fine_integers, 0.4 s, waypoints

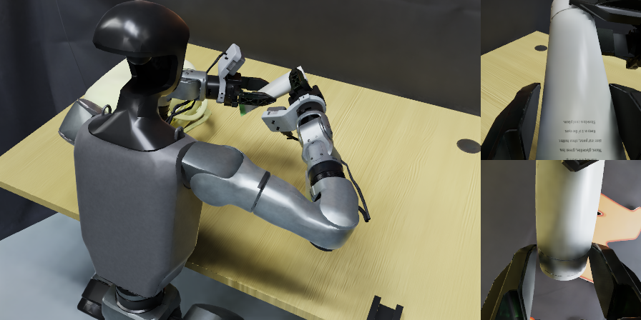R 341 -127 290, 82 57 6, -32 36 88, 37. L 308 -75 258, 54 -83 -15, -83 -55 5, 51. Camera -469 -449 818, 66 37 -65, 49 -87 0
34102,-12664,28960,3845,16182,13162,3715,30796,-7506,25829,17783,-8991,14766,5106

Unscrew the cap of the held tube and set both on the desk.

34108,-12621,28968,3057,15173,14228,0,30831,-7489,25829,16933,-7820,12244,1042
